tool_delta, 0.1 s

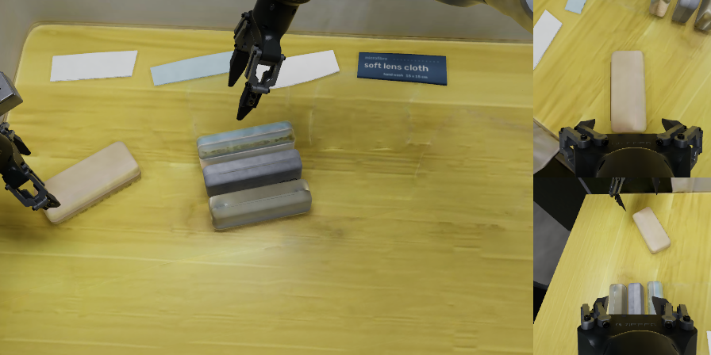R -42 779 464, -36 87 -35, -21 29 94, 66. L -335 915 404, 18 97 13, 55 1 -83, 100. Camera 1005, 0 91 41, 100 0 0

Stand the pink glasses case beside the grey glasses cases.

R500500500500500500501 L502500501500500500501
